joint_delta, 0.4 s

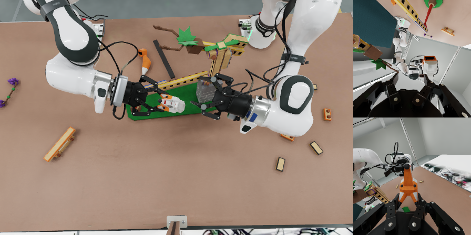R joints 26 13 5 -106 87 134 -86, 570 -21 392, 13 92 -36, 89 -27 -37, 56. L joints -18 29 2 -90 -89 82 -80, 551 87 440, -37 -93 3, 88 -36 -31, 79. Camera 867 30 1046, -34 -1 -94, 2 100 -2

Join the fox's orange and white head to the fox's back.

R500500500500500500500460 L519563489534444514494499
